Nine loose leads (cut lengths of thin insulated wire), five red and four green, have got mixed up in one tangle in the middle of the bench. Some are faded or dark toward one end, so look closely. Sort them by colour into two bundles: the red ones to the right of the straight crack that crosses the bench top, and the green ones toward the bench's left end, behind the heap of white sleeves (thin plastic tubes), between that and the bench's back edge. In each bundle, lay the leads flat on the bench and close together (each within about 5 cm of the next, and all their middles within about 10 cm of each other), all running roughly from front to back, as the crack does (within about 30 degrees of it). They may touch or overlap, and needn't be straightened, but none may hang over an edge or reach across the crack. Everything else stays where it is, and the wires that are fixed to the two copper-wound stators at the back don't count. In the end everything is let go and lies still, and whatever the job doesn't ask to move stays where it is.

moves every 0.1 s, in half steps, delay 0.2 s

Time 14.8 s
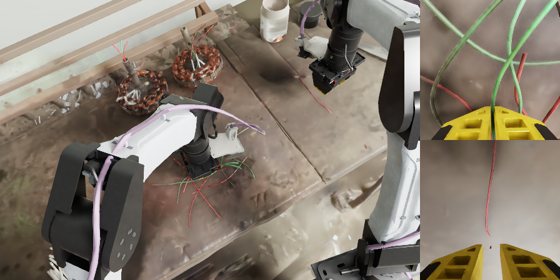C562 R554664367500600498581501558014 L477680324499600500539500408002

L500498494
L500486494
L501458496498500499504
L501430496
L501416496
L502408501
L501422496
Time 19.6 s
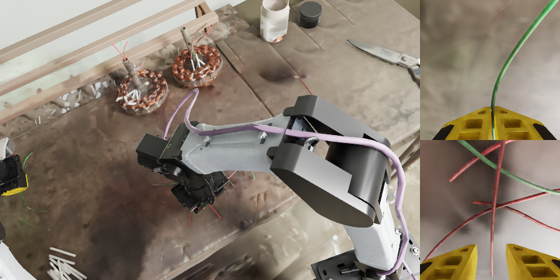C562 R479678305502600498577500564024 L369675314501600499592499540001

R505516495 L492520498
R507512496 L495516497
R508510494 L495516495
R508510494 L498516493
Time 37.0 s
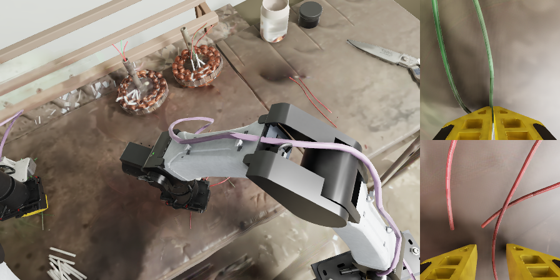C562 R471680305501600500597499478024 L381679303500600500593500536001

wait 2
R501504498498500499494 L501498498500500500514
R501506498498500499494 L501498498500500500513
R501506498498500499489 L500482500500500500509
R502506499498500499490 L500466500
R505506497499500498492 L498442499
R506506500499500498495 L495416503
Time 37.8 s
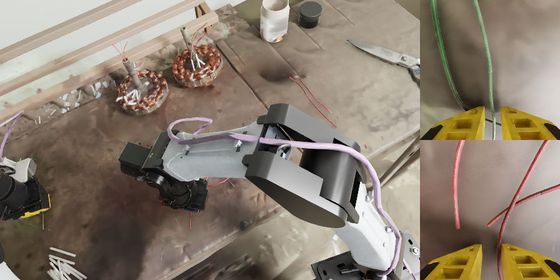C562 R470680305500600500598500478013 L381679303501600499593500536013

R508506500499500498495 L494410507
R508506500 L497410505
R508494500 L500432500
R508482500 L501452498
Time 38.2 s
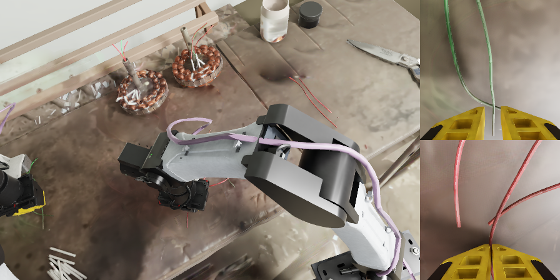C562 R470680304500600500598500478001 L381673303502600498593499536013

R506464500 L501464498
R506450500 L498466501
R503440503 L495466503
R498436506 L495466505505500503500
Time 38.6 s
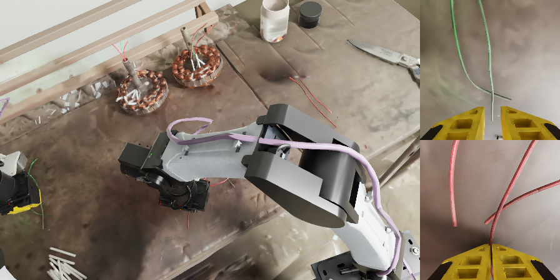C562 R471680304501600499598498478001 L381670303502600497593499536013

R498440506 L494470507505500503500
R497440505503500505500 L495478505
R497440505504500507500 L498490501
R494436507504500507500
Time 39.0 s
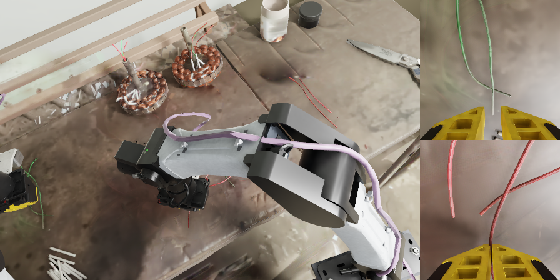C562 R472677304504600498597495478001 L381666303501600499593500536013

R494436507504500509500
R492430508506500510500
R492434508505500512500
R492438508505500512500
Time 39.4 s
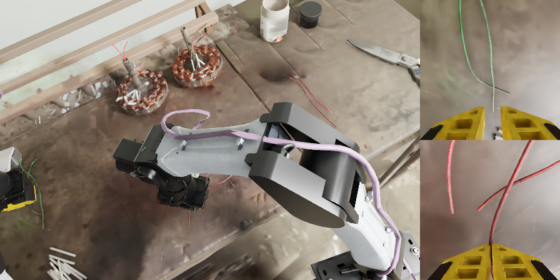C562 R472675303506600497597494478001 L381665303501600499593500536013

R492442508505500512500
R492444508505500512500
R490444508505500512500
R489444510507500512500
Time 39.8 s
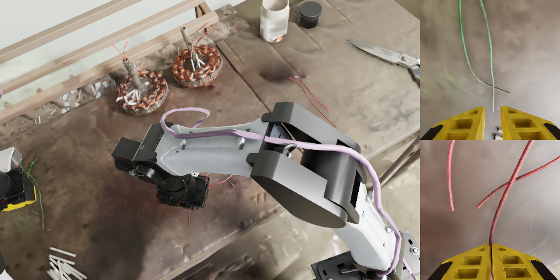C562 R472674303506600497597493478001 L381665303501600499593500536013

R489450510505500512500
R494466507504500507500
R501486504
R504502501
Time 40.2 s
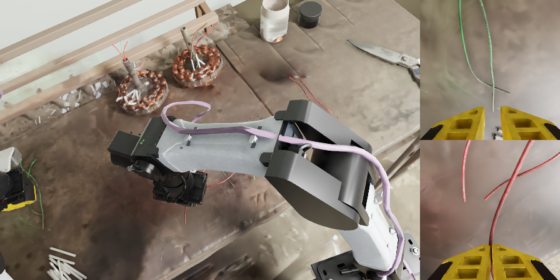C562 R471668304501600499598499478001 L381665303501600499593500536013

R504506501
R501506502
R501506502
R501506502
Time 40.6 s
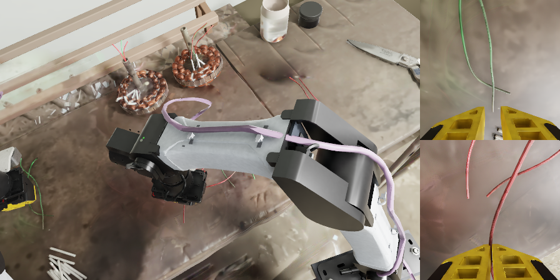C562 R471666304501600499598499478001 L381665303501600499593500536013

R502506501
R502506501
R501506502
R501506502
R502506501
R500506500
R500506500
R525506517 L529502509500498500510
R549504535500496500500 L556502517500496500510
R587500564500484500500 L604504529500486500506
R607484590501470504500 L638500534500476500500
R614472602503454511500 L651488539503458503500
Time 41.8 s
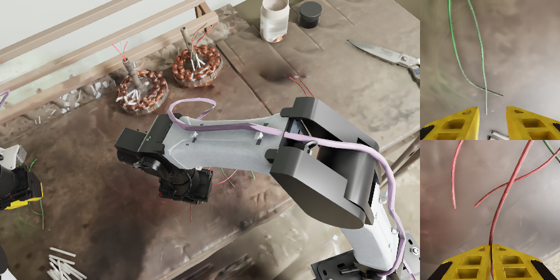C562 R476670306504600498598495479001 L385667305501600498593500536022

R616474602503440511500 L648482543507444506500
R617480599504430509500 L646484542505432503500
R616484596504424507500 L647490538504428501500
R617486597504422507500 L648492536504424501500
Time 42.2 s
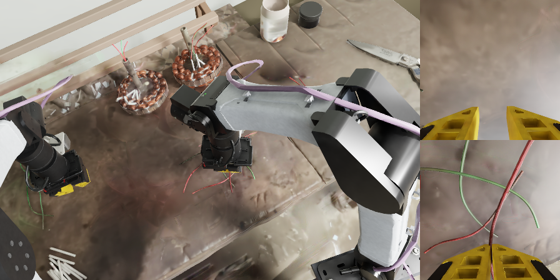C562 R497668322504600497600496493001 L411667313501600497589500545022

R617484597504420507500 L648492536504424501500
R619484597504420507500 L647492540502424501500
R619484597505420505500 L645496546502422501500
R616484601505422505500 L643502539498422499500
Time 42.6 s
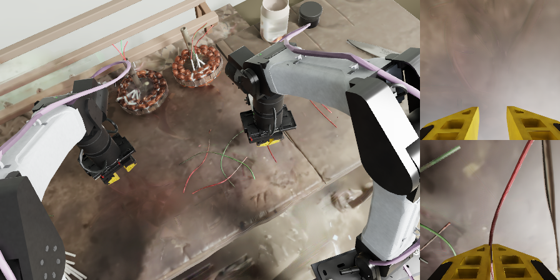C562 R518668337503600496597498523001 L436666320500600500574500567022

R614490604503424505500 L643508529494422498500
R600514586499438504500 L642508525492428500500
R586532566497452503500 L640508524492432500500
R548552537497466503500 L618522516489446501500
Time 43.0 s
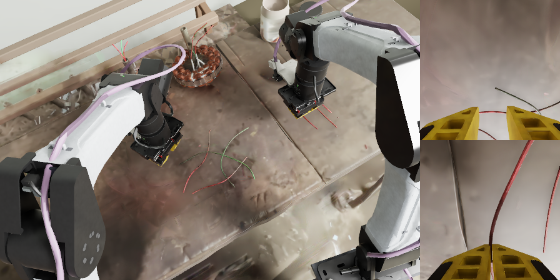C562 R539667354501600500586499551001 L462666331500600503552497585022

R518562525501476504500 L596538506489456501500
R499550518503486505500 L550560492487468503500
R493540511503492505500 L518574486487476503500
R492524508503496505500 L498564485491484504500
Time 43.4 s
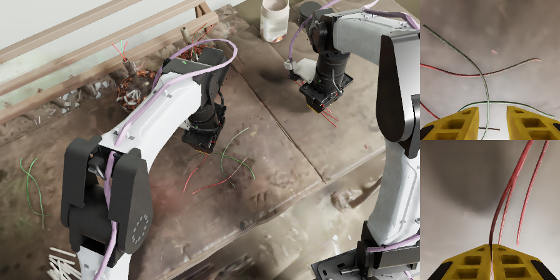C562 R549674360503600497578500563001 L484670337501600504534496594022

R492514508502496507500 L495552488493490502500
R493508504 L495540488496492501500
R491508502 L496532491496494501500
R492508500 L495528488496494501500
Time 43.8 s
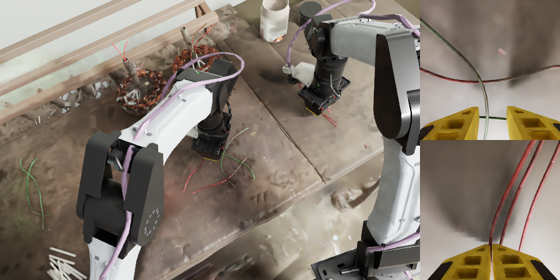C562 R549677361502600499576499565001 L486677336500600501528499596022

R492508500 L495522486495496503500
R492508498 L494518484493496502500
R492504498 L492516483493496502500
R494502498 L492516483493496502500
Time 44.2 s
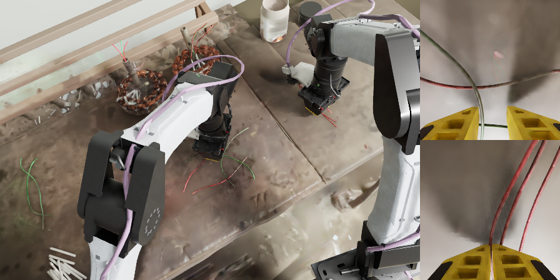C562 R549678361502600499576499565001 L486679337501600503528497596022

L492516483493496502500
L493514486493496502500
L496508491496496501500
L498506493
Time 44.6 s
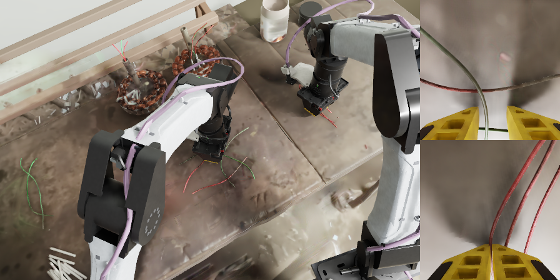C562 R548678361500600498576501565001 L485680336500600501527499596022

L498506493
L498506493
L498506493
L498506493
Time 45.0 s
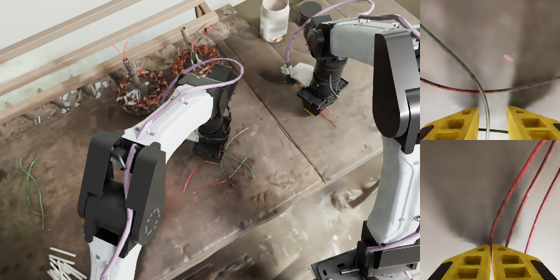C562 R548678361500600498576501565001 L485680336500600501526499597022

L498506493
L498506493
L498506493
L496504493
L496504493
R500498500501502498514 L496506493498502501494
R500496500501502498514 L496508493498502501494
R502482501501502498510 L497508495498500501489
R500468500 L499508498498500501490
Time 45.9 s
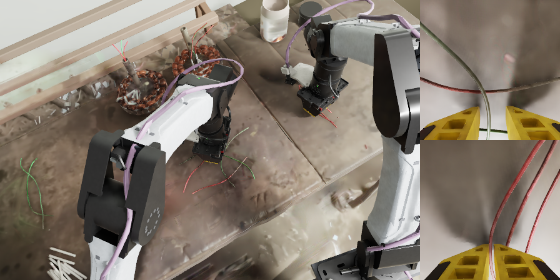C562 R548678361500600498576501565009 L485680335500600501526499597019

R501442502 L498508499499502502492
R500418506 L498508499499502502495
R500410508 L498508499499502502495
R500412506 L498508499
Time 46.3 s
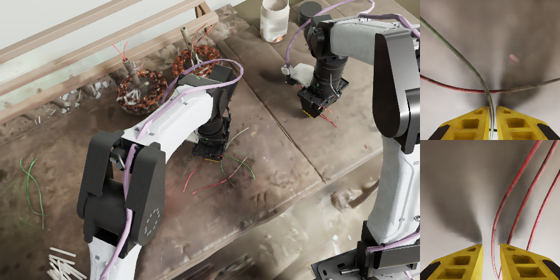C562 R548677360500600496576503565014 L485681335500600500526500597004

R502430501 L498496499
R502448501 L498484499
R502460501 L498466499
R501464504 L500452500499502502504
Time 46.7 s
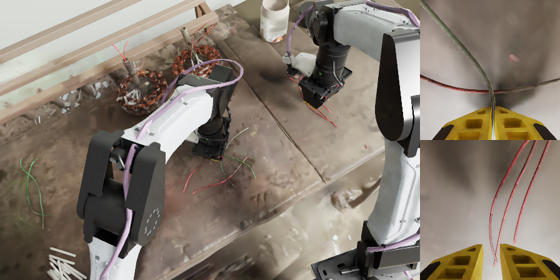C562 R548669361500600496576503565014 L485681335500600500526500597001

R500464506508500500500 L499442504
R500466508508500500500 L505436514
R500476508506500500500 L505442514507502498500
R501490504 L503444513507502498500
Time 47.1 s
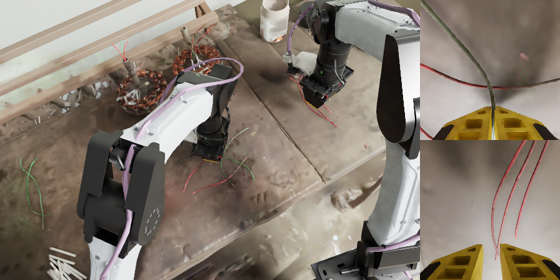C562 R548667360500600497576502565014 L484678333499600497526504597001

L505444514507502498500
R501506498 L506440516509502496500
R499506498 L506440518511502497500
R500506500 L504442516509502496500
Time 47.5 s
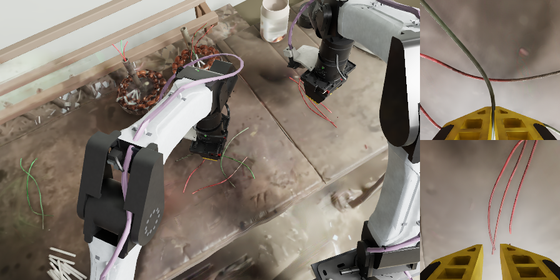C562 R548664361500600499576501565014 L484676333498600495526505597001

R498506499 L504442516511502497500
R500506500 L505444520511502497500
R498506499 L506450518511502497500
R500506500 L505450520511502497500
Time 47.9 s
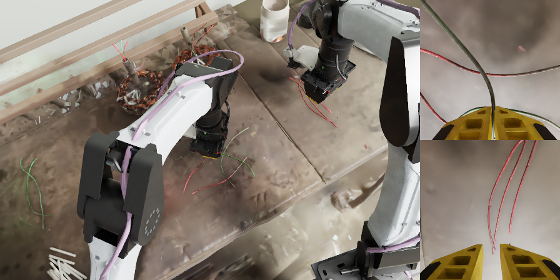C562 R548664361500600499576500565014 L484674333498600494526506596001

R500506500 L506454518511500497500
R501506498 L506456518511502497500
R500504500 L504462516511502497500
R501504498 L501470511509500498500
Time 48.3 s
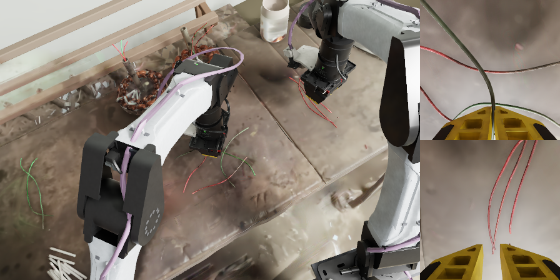C562 R548664361500600499576500565014 L485672333498600495526505597001

R501504498 L500474506507500498500
R499504498 L500478506506500500500
R499504498 L500486506
R501504498 L499496504
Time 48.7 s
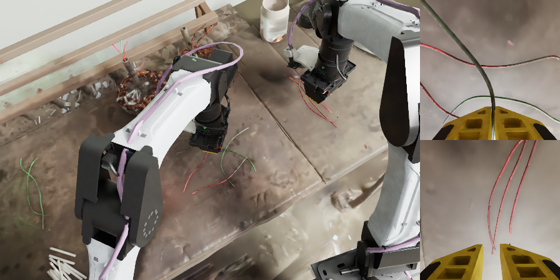C562 R548664361500600499576500565014 L485669334499600497526503597001

R501504498
R501504498 L498504499
R501504498 L498504499
R501504498 L498504499
L498504499
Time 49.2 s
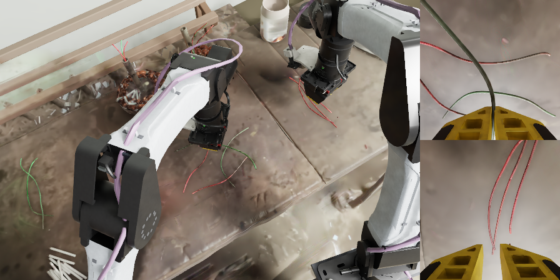C562 R548664361500600499576501565014 L485667335500600499526501597001

hold
hold
L501504498
hold
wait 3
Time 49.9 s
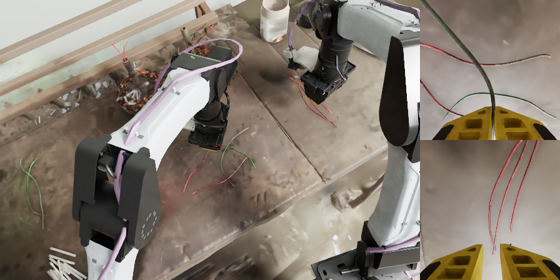C562 R548665361500600498576501565014 L485668335499600499526501597001

hold
hold
R500500500500500500511 L473500499501502498500
R500500500500500500511 L443500496
R477500484500498500506 L395496489501512498500
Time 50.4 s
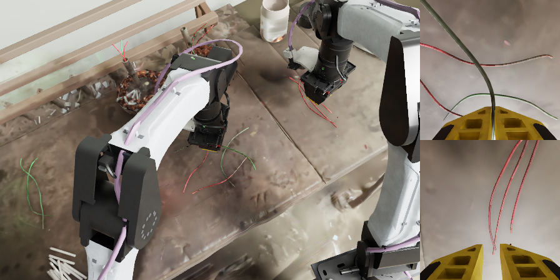C562 R548665361500600498576501565016 L485668335499600499526501597001

R455502468500494500500 L361490493503520497500
R418500443500476500500 L344488495505532497500
R388486432506456502500 L344490497507544496500
R372472428511440505500 L351496494507552498500
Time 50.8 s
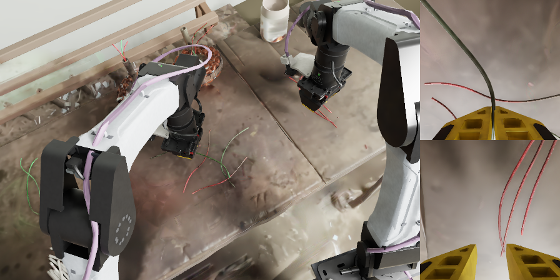C562 R545668357501600494574503567024 L468668331498600496528504596001

R372468429515430506500 L351498492505558497500
R374474430513424507500 L351498492504560499500
R375480426511420507500 L347498491504562499500
R375482424509418506500 L346498489504562499500
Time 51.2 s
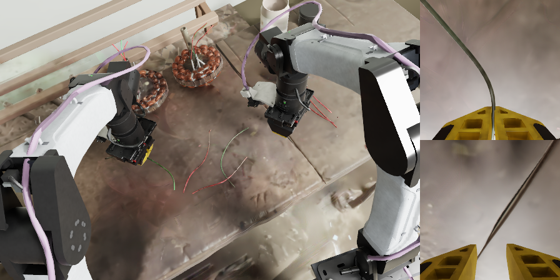C562 R525668343503600494550504586024 L441667328500600497545502589001

R374480422508418508500 L346498487502562499500
R373482424508420508500 L346496487502562499500
R373486426506422508500 L345496491502564499500
R387502442506440508500 L346506489500560500500
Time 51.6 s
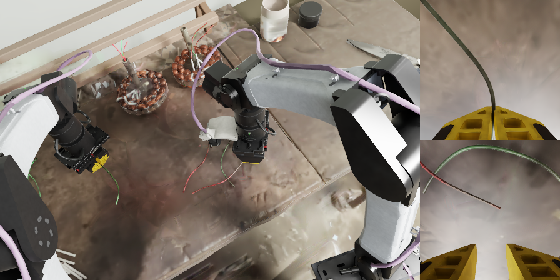C562 R505669328504600496510504599024 L415667325500600499564501577001

R404522454504458507500 L347522483494556498500
R443546475503478505500 L373542479493546496500
R463556492503488505500 L397556484493536496500
R476546504504494507500 L443572489493526494500
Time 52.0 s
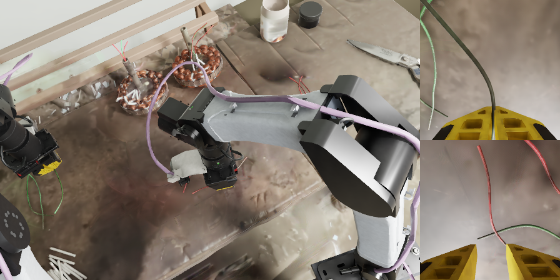C562 R488671316504600497479503598024 L389665323498600502579500561001

R484536506504496507500 L471584499495518495500
R486522507504496507500 L490572508499512496500
R486516507503496505500 L494562509501508498500
R488510505503496505500 L496544507
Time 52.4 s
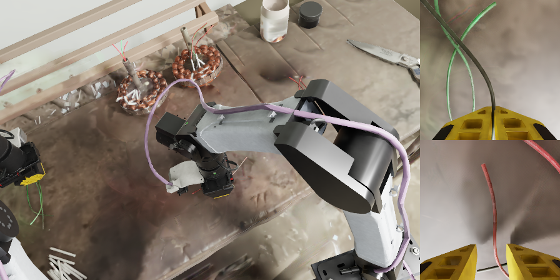C562 R487679315504600498478503597024 L379673320500600499585501552001

R491504504 L496534507
R491504504 L497530505
R491504504 L499530504
R491504504 L499530502
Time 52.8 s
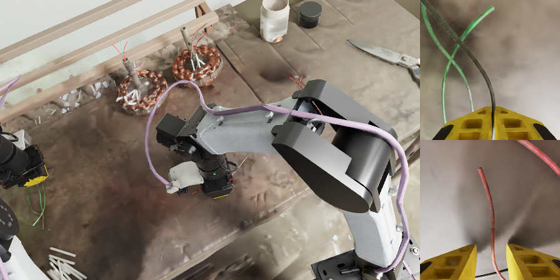C562 R486680315503600498478502597024 L378676321499600500586501550001

R491504504 L499526502
R491504504 L499516502
R491504504 L499504502
R491504504 L499496504
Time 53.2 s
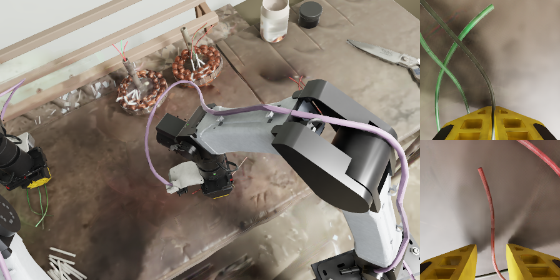C562 R486680315503600498478502597024 L378680321500600498587501550001

R491504504 L499496502
R491504504 L499496502
R491504504 L499496502
R491504504 L499496502
R491504504 L499496502
R491504504 L499496502
R491504504 L499496502
R491504504
R491506504501498502494 L499494502502500499514
R491506504501498502494 L499494502501500498513
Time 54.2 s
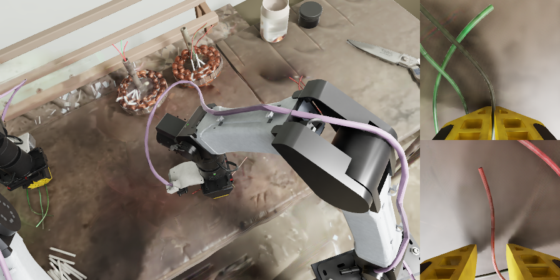C562 R486680315503600498477502597024 L378680321500600498587501549001

R491506502501498502489 L499480502500500500509
R494506498499498502490 L500466500
R495506497498498501492 L503448495
R497506495498498501495 L506428491
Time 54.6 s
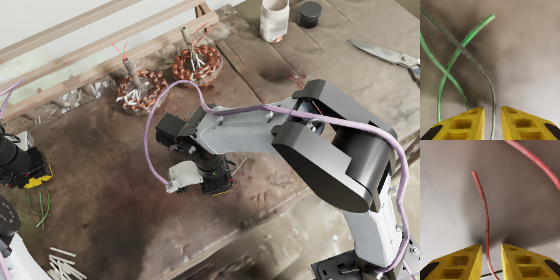C562 R486680316502600500477501597013 L377679322500600500587500550013

R499508496498500499495 L506426491
R501508496 L507428489
R503494497 L509446488
R503482497 L509462488
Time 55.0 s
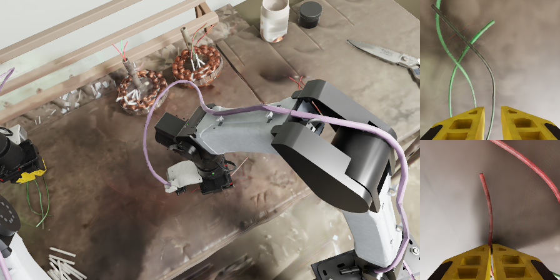C562 R485680316501600500476500597001 L377672323500600499587500550013

R501464496 L507474489
R501452496 L506476493
R501440498 L503476495
R501438498 L503476497
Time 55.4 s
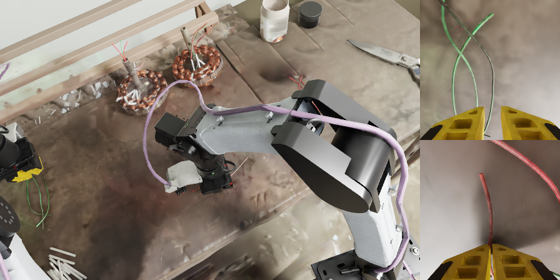C562 R485680316501600500476501597001 L378669322501600498587500550013

R503440497 L502478499
R502440499 L501484498
R501438498 L500494500
R498436499
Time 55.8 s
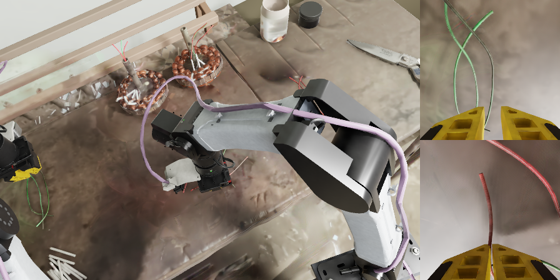C562 R485677316503600499476502597001 L378666321501600499587500550013

R498432499502500507500 L500504500
R498430499502500507500 L500504500
R498434499502500507500 L500504500
R498440501502500507500 L500504500
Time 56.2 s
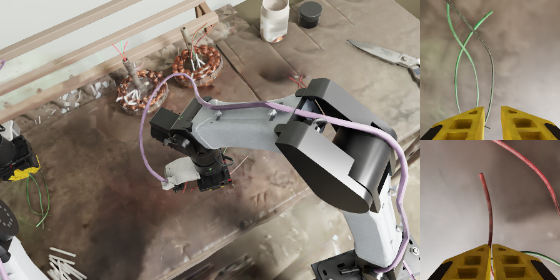C562 R485675316504600498476503597001 L378666321500600499587500550013

R500446500502500507500 L500504500
R500448500502500507500
R498448501502500507500 L500504500
R498448501504500507500
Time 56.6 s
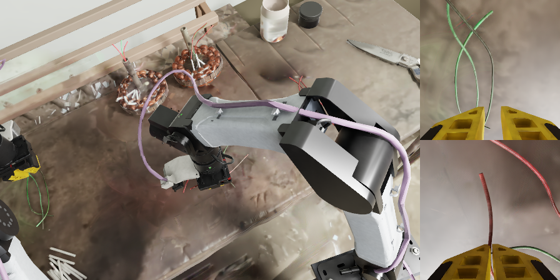C562 R485674316504600498476503597001 L378666321500600499587500550013

R498454501504502507500
R499470502
R502490501
R502504499
